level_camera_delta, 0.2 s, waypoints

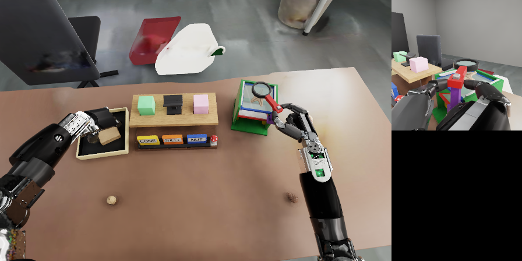R 252 514 340, -69 -1 73, 73 0 69, 22, tips 15 27 148, 1 70 144, -6 34 78, -21 38 75, -39 42 75. L -317 643 329, -21 95 22, 70 0 71, 72, tips -46 -4 141, -35 90 137, -20 31 71, -5 35 68, 12 40 69. Camera 667, 0 89 46, 100 0 0

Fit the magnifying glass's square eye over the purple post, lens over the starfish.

R500503500499500500478t500499500i500501500m500500500 L500500500500500500456m500500500l500500500
